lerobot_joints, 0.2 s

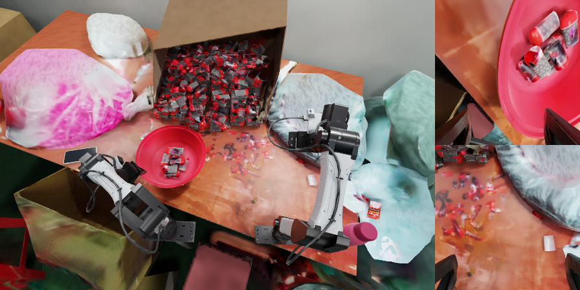R joints -13 76 99 -84 -6 -12, 272 -270 322, 49 0 -87, 2 -100 1, 98. L joints 55 80 63 -77 26 6, 181 359 148, 32 -30 -90, 68 -59 44, 63. Camera -121 21 981, 49 2 -87, 4 -100 0
{"right_j1.pos": -12.6, "right_j2.pos": 76.1, "right_j3.pos": 98.8, "right_j4.pos": -84.2, "right_j5.pos": -6.1, "right_j6.pos": -11.9, "right_grip.pos": 100, "left_j1.pos": 54.6, "left_j2.pos": 79.6, "left_j3.pos": 62.8, "left_j4.pos": -76.8, "left_j5.pos": 25.7, "left_j6.pos": 6.4, "left_grip.pos": 64}

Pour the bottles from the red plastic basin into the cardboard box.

{"right_j1.pos": -12.6, "right_j2.pos": 76.1, "right_j3.pos": 98.8, "right_j4.pos": -84.2, "right_j5.pos": -6.1, "right_j6.pos": -11.9, "right_grip.pos": 100, "left_j1.pos": 55.0, "left_j2.pos": 79.8, "left_j3.pos": 62.8, "left_j4.pos": -76.6, "left_j5.pos": 27.1, "left_j6.pos": 5.9, "left_grip.pos": 63}
